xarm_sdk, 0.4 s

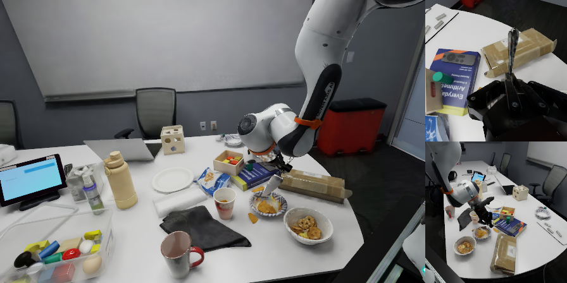R 471 -24 149, 7 -64 -76, -100 -3 -6, 7. Camera 18 590 630, 77 -48 -42, -56 -83 -7
arm.set_servo_cartesian([471.2, -23.8, 148.5, -175.5, -40.1, -91.1])
arm.set_gripper_position(63)

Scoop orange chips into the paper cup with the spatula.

arm.set_servo_cartesian([462.4, -50.4, 119.4, -174.4, -36.5, -92.4])
arm.set_gripper_position(3)
